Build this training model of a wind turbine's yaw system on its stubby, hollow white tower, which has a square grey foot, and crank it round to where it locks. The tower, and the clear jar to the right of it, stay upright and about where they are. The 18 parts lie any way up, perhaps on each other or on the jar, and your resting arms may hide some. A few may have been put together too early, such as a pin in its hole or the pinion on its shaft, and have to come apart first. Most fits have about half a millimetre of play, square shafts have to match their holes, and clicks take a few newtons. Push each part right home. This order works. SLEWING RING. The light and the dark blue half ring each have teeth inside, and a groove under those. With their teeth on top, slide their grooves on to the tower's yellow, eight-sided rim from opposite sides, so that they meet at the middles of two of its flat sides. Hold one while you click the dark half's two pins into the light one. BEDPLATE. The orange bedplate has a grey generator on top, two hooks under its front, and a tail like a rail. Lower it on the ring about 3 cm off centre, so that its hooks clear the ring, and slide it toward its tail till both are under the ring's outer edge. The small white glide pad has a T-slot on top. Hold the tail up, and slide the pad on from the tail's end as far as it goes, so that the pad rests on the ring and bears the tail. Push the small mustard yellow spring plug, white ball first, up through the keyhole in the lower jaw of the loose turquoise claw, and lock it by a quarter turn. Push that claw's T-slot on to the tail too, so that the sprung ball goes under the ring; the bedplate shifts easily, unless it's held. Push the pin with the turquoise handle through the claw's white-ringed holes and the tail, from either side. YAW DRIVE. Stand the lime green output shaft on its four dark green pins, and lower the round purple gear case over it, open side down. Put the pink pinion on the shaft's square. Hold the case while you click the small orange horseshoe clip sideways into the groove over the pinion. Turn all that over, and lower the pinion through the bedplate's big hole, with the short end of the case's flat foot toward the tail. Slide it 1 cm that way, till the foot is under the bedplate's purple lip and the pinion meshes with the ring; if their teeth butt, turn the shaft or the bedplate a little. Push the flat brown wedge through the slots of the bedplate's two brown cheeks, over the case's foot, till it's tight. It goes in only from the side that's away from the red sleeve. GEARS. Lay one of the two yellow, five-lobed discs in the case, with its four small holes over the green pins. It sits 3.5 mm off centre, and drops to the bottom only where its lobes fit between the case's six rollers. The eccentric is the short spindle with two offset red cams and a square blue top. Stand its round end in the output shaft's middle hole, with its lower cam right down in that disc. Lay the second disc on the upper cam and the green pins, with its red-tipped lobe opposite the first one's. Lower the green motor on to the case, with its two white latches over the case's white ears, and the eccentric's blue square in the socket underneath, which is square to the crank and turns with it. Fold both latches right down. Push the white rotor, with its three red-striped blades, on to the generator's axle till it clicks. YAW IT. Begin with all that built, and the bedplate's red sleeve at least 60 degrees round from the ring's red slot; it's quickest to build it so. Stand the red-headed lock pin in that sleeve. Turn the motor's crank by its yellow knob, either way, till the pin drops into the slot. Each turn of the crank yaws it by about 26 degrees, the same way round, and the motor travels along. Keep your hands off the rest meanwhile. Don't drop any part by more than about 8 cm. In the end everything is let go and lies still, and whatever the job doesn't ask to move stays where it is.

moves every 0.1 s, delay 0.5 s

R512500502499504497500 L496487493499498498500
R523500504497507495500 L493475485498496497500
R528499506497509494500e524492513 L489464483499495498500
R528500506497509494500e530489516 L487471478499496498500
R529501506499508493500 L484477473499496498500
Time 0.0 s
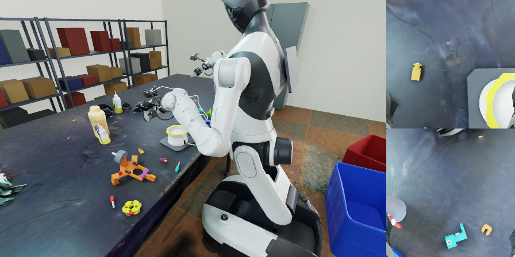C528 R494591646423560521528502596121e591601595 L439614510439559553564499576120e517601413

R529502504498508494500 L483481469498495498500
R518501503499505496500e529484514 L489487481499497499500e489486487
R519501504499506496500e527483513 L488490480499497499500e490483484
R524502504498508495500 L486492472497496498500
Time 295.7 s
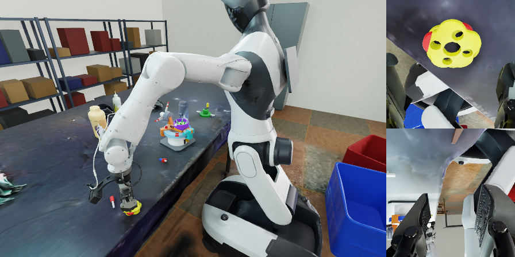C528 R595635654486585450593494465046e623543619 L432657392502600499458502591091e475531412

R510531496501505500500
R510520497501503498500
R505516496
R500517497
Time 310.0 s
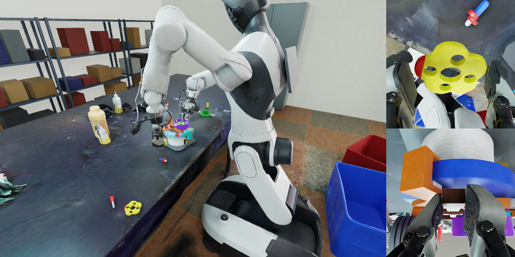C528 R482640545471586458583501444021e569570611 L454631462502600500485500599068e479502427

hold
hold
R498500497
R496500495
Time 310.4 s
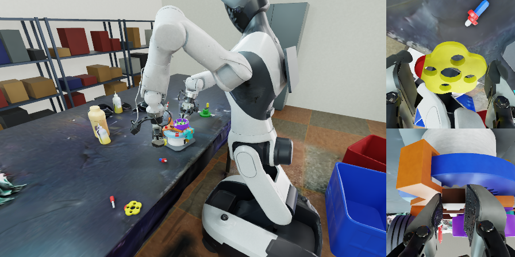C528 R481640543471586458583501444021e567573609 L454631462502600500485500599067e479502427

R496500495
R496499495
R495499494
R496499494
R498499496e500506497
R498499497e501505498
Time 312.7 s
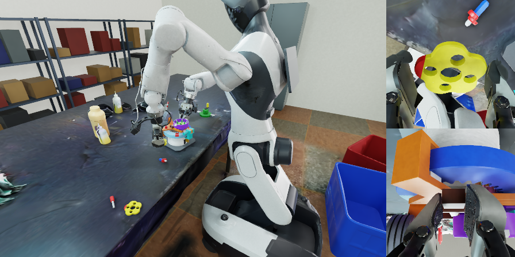C528 R479640541472587459583501444021e565574607 L454631463502600500483500598067e479502427

R507477512 L513493524500484500490
R508470516e516496511 L512493524500484500490
R505478512e512501506 L508496515499491500490
R506483510505496503540 L508496515499491500490
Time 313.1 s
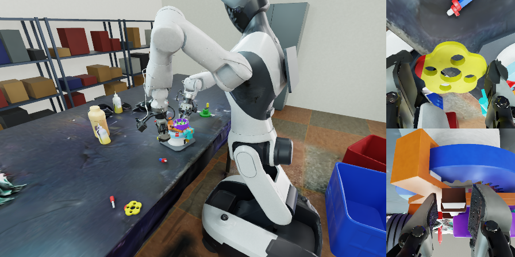C528 R478640541471587459583501444031e565574606 L458629471502600501461500592067e479503428

R511484513512491504540 L510494520500485500490e499498512
R514489523514490505540 L511493522500485500490e499498512
R517500529512491504540 L511494520500487500490
R516507528510494502540 L508495516500490500490
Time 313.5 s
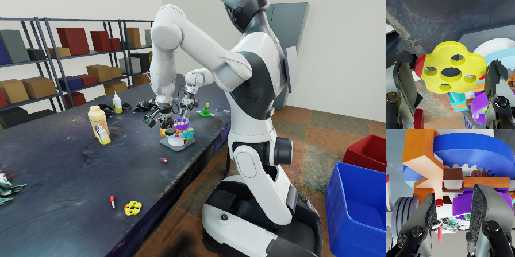C528 R481632545472587459583501444034e568572610 L463626482502600502438500578067e478501434

R516508527510494502530e519502507 L508495515500490500490
R518509529511492502514e521503507 L509495517499487500490
R516509525509494501500 L508496516499490500490e486524485
R516509525509493501500 L508496517500490500490
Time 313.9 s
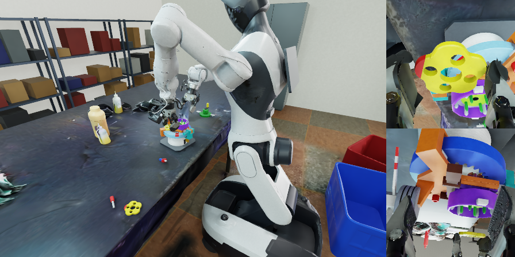C528 R486627551471590469588513455083e572569613 L467624489502600502423500564067e478500439

R518511528511491501500 L511496520502486499490
R516511526509494501500 L512497520503487498490
R516511525509493500500 L513498519502488498490
R518513528511492500500 L512498520501487498490
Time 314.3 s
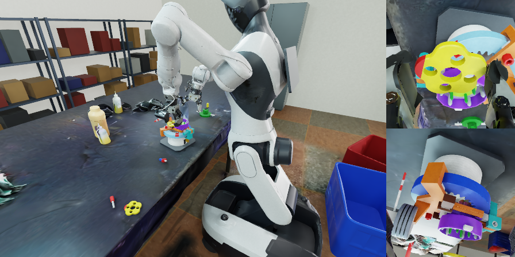C528 R492630562471593480592522467120e579568616 L470621496501600501414501550067e477502441

R516511525509493500500 L511499518501489498490
R517512524509493499500 L511500518501489499490
R518513528511492499500 L511500519500487499490
R517512524509493499500 L511500517500489499490
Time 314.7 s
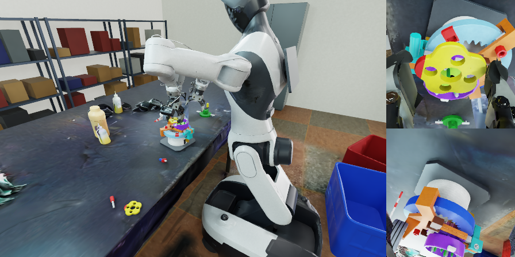C528 R498634573470595490594527480120e586567618 L472619502500600501406499535067e468526429

R516512524509493498500e511489504 L510503517501489499490
R516512525509493498500e509487504 L509505516500489500490
R514510526509494498500 L509506514500490499490
R509506515505496499500 L506504509500494499490
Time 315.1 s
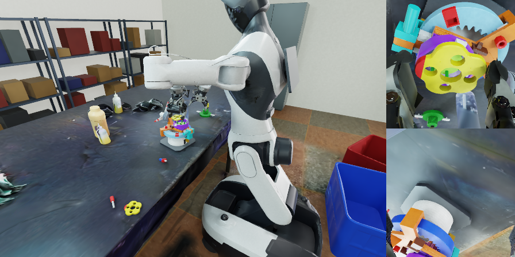C528 R503638582471596499595529493120e592567619 L475618508500600502402499520067e466537431

R507505511504497499500 L504506504500495499490
R507506513505497499500e500489503 L503508503500494500490e501515504
R508506512504497498500e499486503 L503509503499495500490e501517503
R506503512504497499500 L505508502500496499490
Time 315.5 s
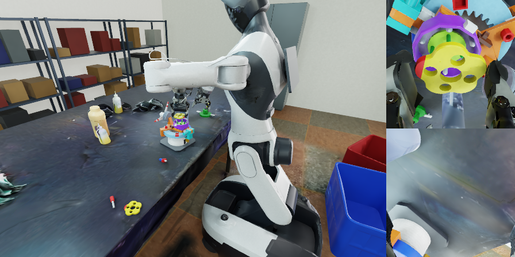C528 R510643593472595510596527509120e597563621 L479619516500600503400500501067e465543438

R504502511504498499500 L503506502500497499490
R505503508503498499500 L502505502500497499490
R504503507502498500500e498489502 L502505502500497500490
R504503507502499499500e497486502 L503505501500497500490
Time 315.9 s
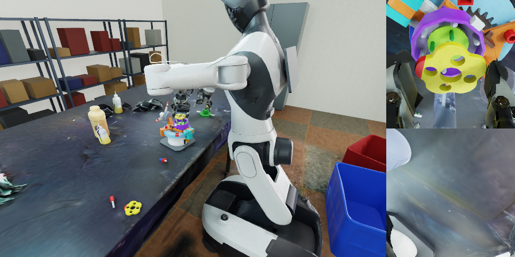C528 R512646598473595515596525516120e598561621 L480622518499600503400499492067e465546441

R503501509503498499500 L503505501500497500490e501510502
R501500506 L502504501e501510501
R502501503 L503502501
R501500502e497495501
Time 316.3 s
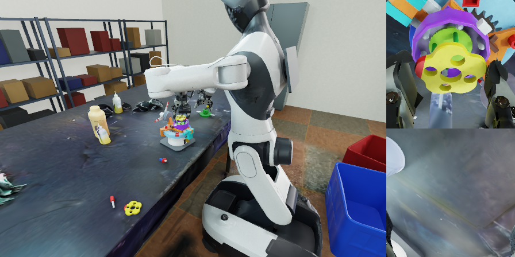C528 R514647601473595518595523520120e598559622 L480624519500600503401500487067e465549442

Re497495501
hold
hold
hold
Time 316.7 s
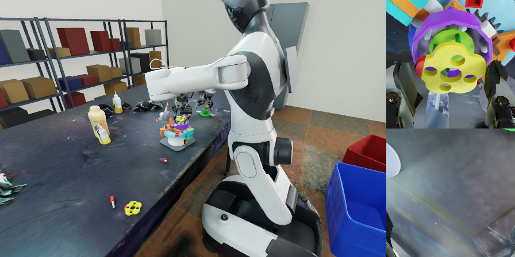C528 R515648603473594520595522523120e598556622 L480625520499600503401500484067e465551442

hold
hold
hold
hold
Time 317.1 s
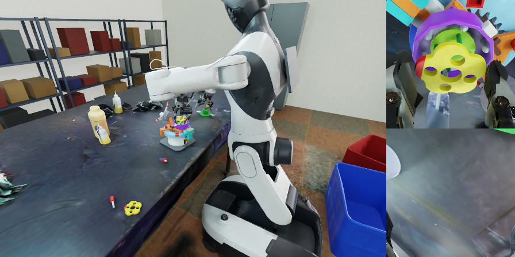C528 R515648604473594520595522523120e598555622 L481625520499600503401500484067e465552442

R506506512505497499500 L500504499
R512512525510493497500 L500508499499500500490
R515513526510494496500 L500509499
R514513526509494496500 L500508499
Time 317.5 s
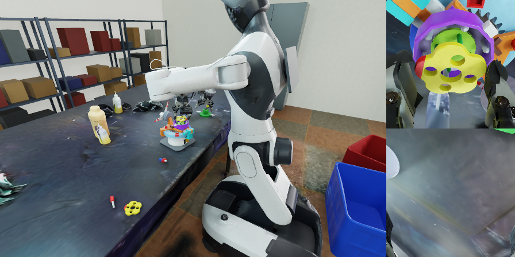C528 R515648604473594520595522523120e598555622 L481625520500600503401500484067e465552442

R513513527509493496500e497491501 L500507499
R513513526509494496500e494489501 L501507500
R507506516506496498500 L501505500
R504505512505497498500 L500502500
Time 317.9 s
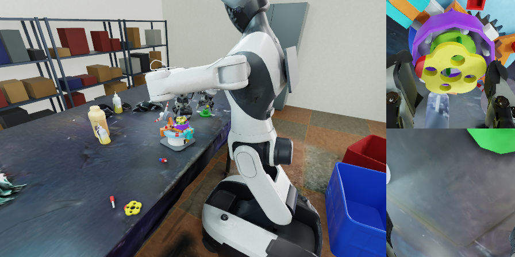C528 R517650608473593525594519529120e598555622 L481626519499600503401500484067e465552442

R504506513505497498500 L500501499
R505507512504497497500e490492500
R505506509503497498500e489490500
R502503509504497499500
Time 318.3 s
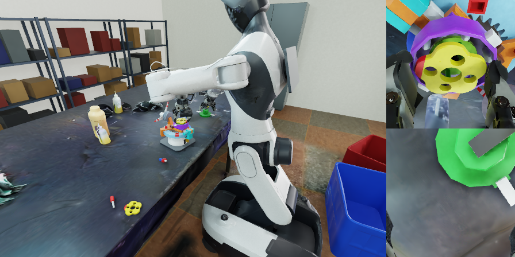C528 R522656619476590535591509540120e598552622 L481629519499600502401500484067e466553443

R502503508503498499500
R502503507503498499500
R502503507503498499500e490493499 Le501505500
R502503506502498498500e488491499 Le501505500
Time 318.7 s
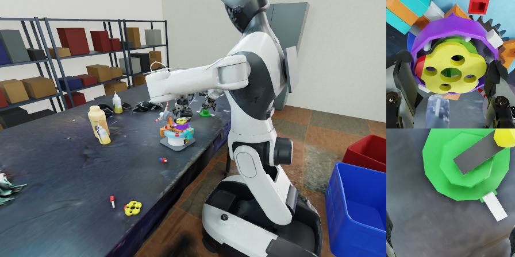C528 R524658623477589539590504544120e596551622 L481630520499600502401500484067e466554443

R501501506
R500500503
hold
hold
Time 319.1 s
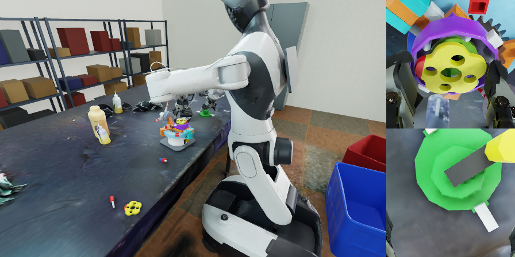C528 R525660626477588542589502546120e594550622 L481630520499600503401500484067e466554443

hold
L500500500499500500514
L500500500499500500509
L500500500500500500507
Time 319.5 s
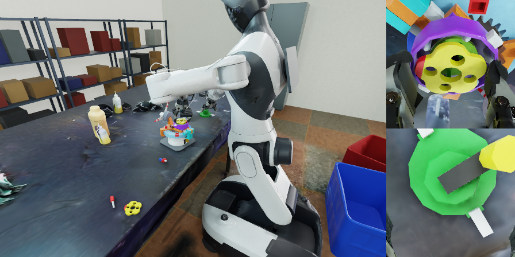C528 R526661628478588543588499548120e591548622 L481630520499600503401500484067e466555442

hold
hold
hold
L500493500
L500486500
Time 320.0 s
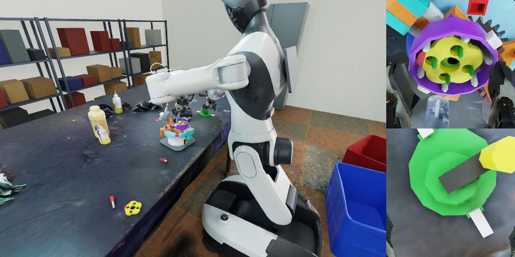C528 R526660628478588543588499548120e591548622 L481630519499600502401500484075e466555443

L500473501
L499464501
L498475502
L498490502
hold
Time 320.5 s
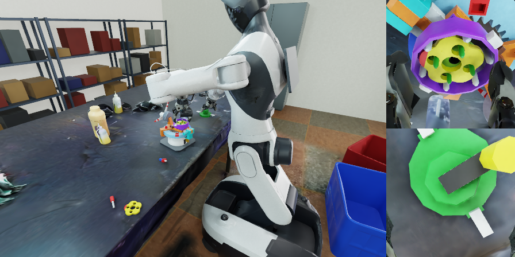C528 R526660628477587543588499548120e591548622 L481628519500600502401500484075e466554442

hold
L502495486500500500460
L503489472500500500460
L502489472500500500467
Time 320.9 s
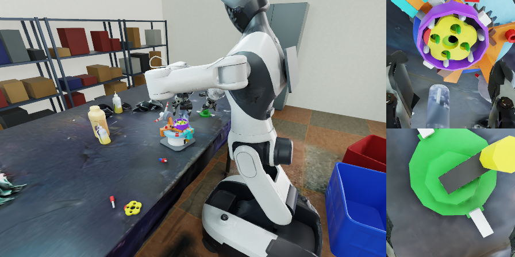C528 R526660628477587543588499548120e591548622 L481619519499600502401500484075e465550442

L497498480499508498486
L492505484498516496495
L489509485497517496500
L489511486497517496500
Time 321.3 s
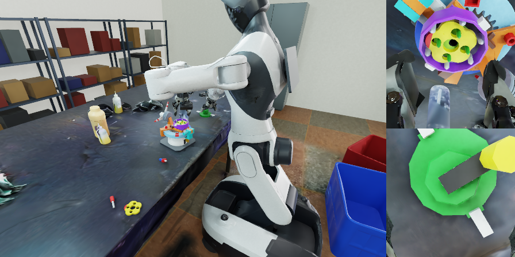C528 R526660628477587543588499548120e591548622 L481618518500600502401500484064e465550440

L489512487498518495500
L488512487498517495500
L488512487498517495500
L489512488499517495500e500493497
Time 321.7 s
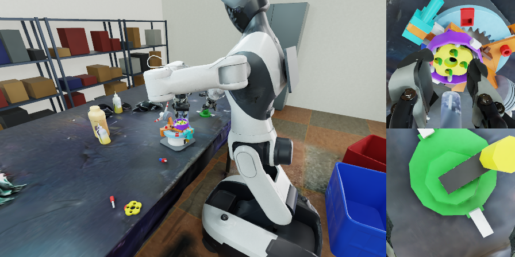C528 R526660628477587543588499548120e591548622 L480617508503600500400503500031e467548431

L489513489499517495500e500491498
L487512488499517495500
L487512489499517495500
L487513489499517495500
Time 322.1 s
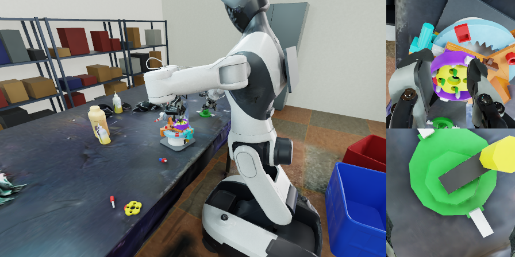C528 R526660628477587543588499548120e591548622 L476621502509600496404510527031e468548428

L488514490500517494500e498491504
L489514491500517494500e497489506
L486512489500517495500
L487512490500517494500
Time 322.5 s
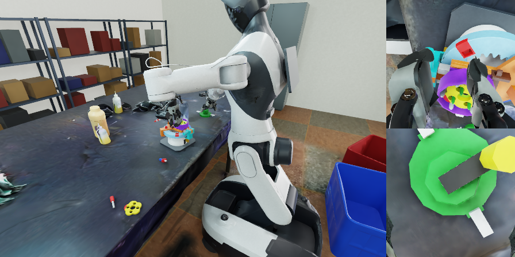C528 R526660628477587543588499548120e591548622 L472626498515599491416517551031e468547427

L482511484499520495500e503416565
L475511478498522495500e508431568
L472511473498524493500e507457554
L471511471498526492500e505480539
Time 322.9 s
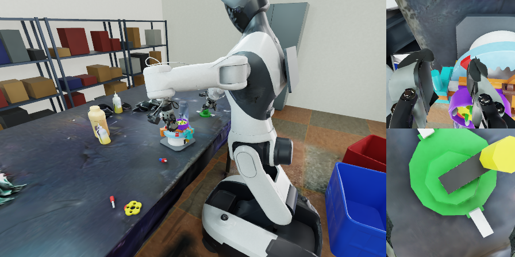C528 R526660628477587543588499548120e591548622 L468631495521597488433523570031e467543430

L474512472499527491500e502496530
L478513476499526490500e501505527
L482515480500524490500e500509529
L485516485500521491500
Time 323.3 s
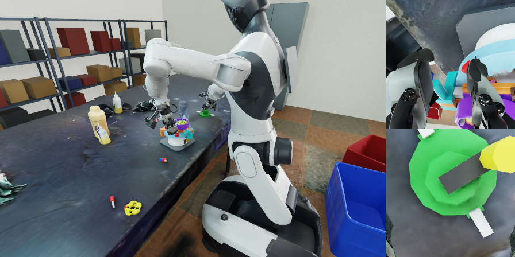C528 R526660628477587543588499548120e591548622 L466637495525596488449524583031e466526444

L486515488501518492500
L488515492503516492500
L488516492503516493500
L488517493503516493500
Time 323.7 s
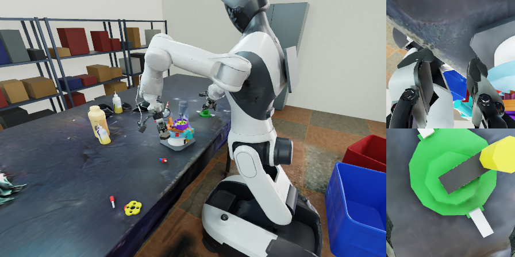C528 R526660628477587543588499548120e591548622 L459640490529594482476525594031e467523453

L489517494503516492500
L489517493503516492500
L490516495503515492500
L491514496503512494500
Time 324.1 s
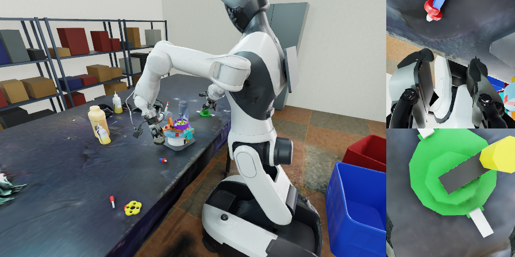C528 R526660628477587543588499548120e591548622 L454646485535591476507523597031e467529462

L493512497502510495500
L496507498501505497500
L497506500501504498500
L497506500502506497500
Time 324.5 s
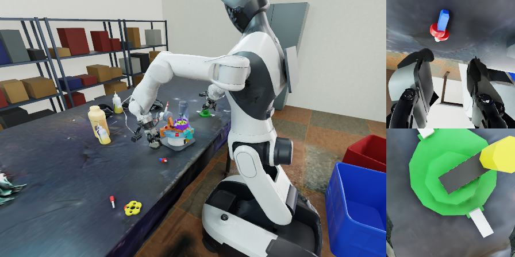C528 R526660628477587543588499548120e591548622 L449653483540587472535514593031e467540467

L497507501502506497500
L497508501502506497500
L497508500502506496500
L498506500501504498500
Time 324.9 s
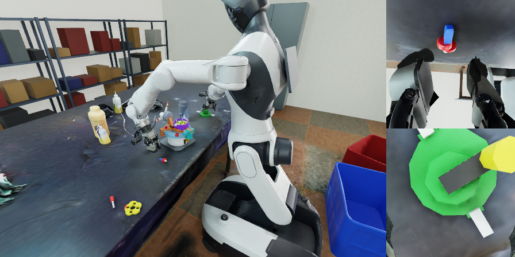C528 R526660628477587543588499548120e591548622 L447657482542585469546509588031e468549469

L499503500
hold
hold
hold
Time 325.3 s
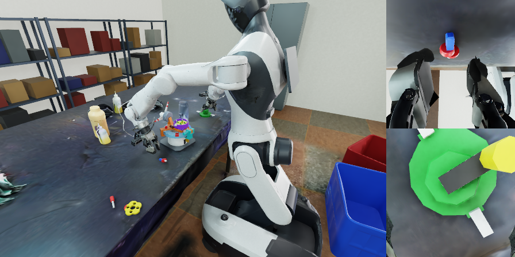C528 R526660628477587543588499548120e591548622 L445659482544584468554503584031e469554471

hold
L502505499
L505510497
L508514495
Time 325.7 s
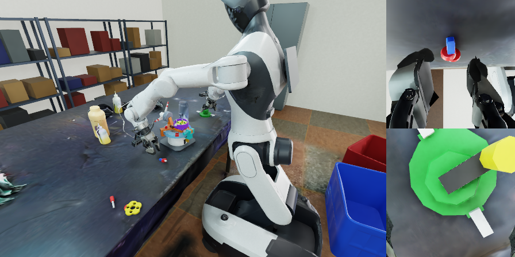C528 R526660628477587543588499548120e591548622 L445660482544584468556502583031e470557471

L508514494
L507512494
L506509495
L505507496
L504507496
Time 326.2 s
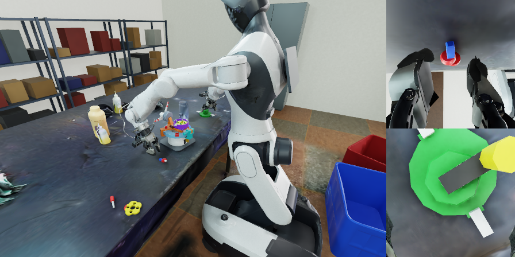C528 R526660628477587543588499548120e591548622 L446663482543584468556502583031e470558471

L503505496
L502505496
L502505496
L502505497
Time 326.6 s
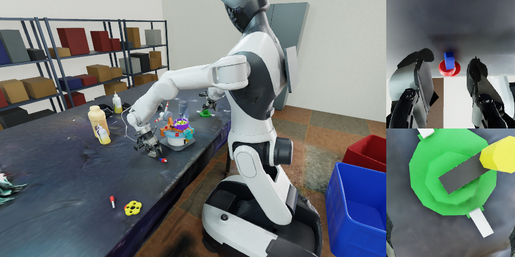C528 R526660628477587543588499548120e591548622 L448667480543584468556502583031e471560471

L502503498
L501502498500500499469
L500501498500500499469
L500501499500500500481
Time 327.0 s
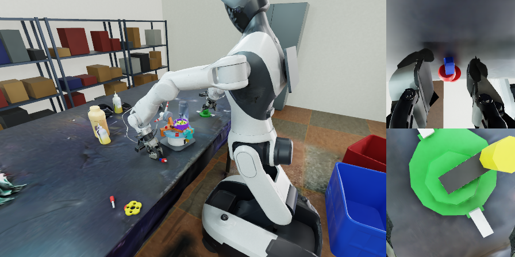C528 R526660628477587543588499548120e591548622 L449669480543584468556502583031e471561471

L501500501500500500492
L501500500500500500492
L500500500500500500492
hold
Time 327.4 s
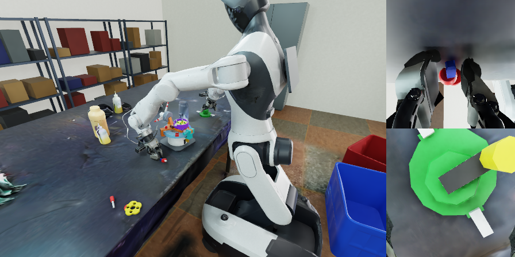C528 R526660628477587543588499548120e591548622 L450670479544584468556502583014e471561470

hold
hold
hold
L500496500
